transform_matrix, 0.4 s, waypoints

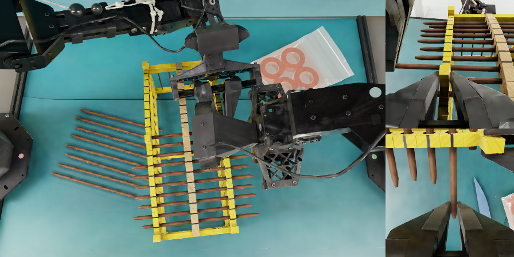R -4 -109 179, 10 2 -99, 99 11 10, 4. L 21 -43 190, -94 -15 -31, -15 99 -2, 9. Camera -135 6 694, 29 1 -96, 0 -100 -1
right matrix: -0.111 0.988 0.104 -0.004 0.994 0.110 0.015 -0.109 0.004 0.105 -0.994 0.179; gripper: 0.004
left matrix: -0.308 -0.152 -0.939 0.021 -0.030 0.988 -0.150 -0.043 0.951 -0.018 -0.309 0.190; gripper: 0.009

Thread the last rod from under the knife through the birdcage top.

right matrix: -0.110 0.988 0.105 -0.004 0.994 0.110 0.007 -0.096 -0.005 0.105 -0.994 0.176; gripper: 0.000
left matrix: -0.327 -0.152 -0.933 0.021 -0.042 0.988 -0.147 -0.044 0.944 -0.009 -0.329 0.178; gripper: 0.000
